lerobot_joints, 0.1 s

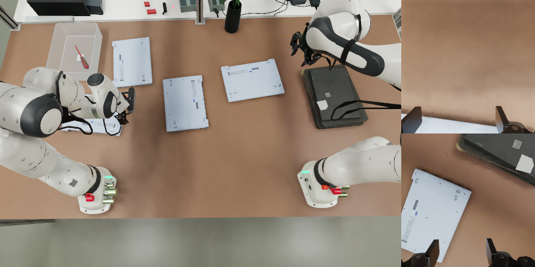R joints 25 -16 -10 -129 -2 113 76, 452 -405 341, 0 0 -100, -85 -52 0, 62. L joints -30 7 8 -160 -19 167 87, 349 411 37, -2 -2 -100, -100 -3 3, 89. Camera -151 20 1221, 31 0 -95, -3 -100 -1
{"right_j1.pos": 25.1, "right_j2.pos": -16.0, "right_j3.pos": -9.8, "right_j4.pos": -129.0, "right_j5.pos": -1.7, "right_j6.pos": 112.9, "right_j7.pos": 75.9, "right_grip.pos": 70, "left_j1.pos": -30.2, "left_j2.pos": 7.3, "left_j3.pos": 7.9, "left_j4.pos": -159.5, "left_j5.pos": -19.2, "left_j6.pos": 167.0, "left_j7.pos": 87.4, "left_grip.pos": 100}

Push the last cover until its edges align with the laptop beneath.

{"right_j1.pos": 25.1, "right_j2.pos": -16.0, "right_j3.pos": -9.8, "right_j4.pos": -129.0, "right_j5.pos": -1.7, "right_j6.pos": 112.9, "right_j7.pos": 75.9, "right_grip.pos": 70, "left_j1.pos": -28.3, "left_j2.pos": 12.4, "left_j3.pos": 4.3, "left_j4.pos": -159.2, "left_j5.pos": -20.3, "left_j6.pos": 172.7, "left_j7.pos": 96.6, "left_grip.pos": 100}
